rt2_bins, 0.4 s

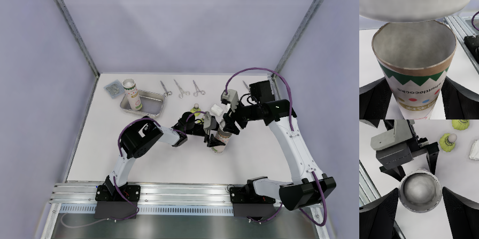R 242 -174 258, 30 63 -72, 89 -46 -2, 65. L 239 -180 131, -15 -99 1, -99 15 -1, 64. Camera -171 16 963, 52 1 -86, 1 -100 -1

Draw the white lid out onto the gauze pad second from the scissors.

0 156 106 128 123 129 100 90 128 128 128 128 128 128 102
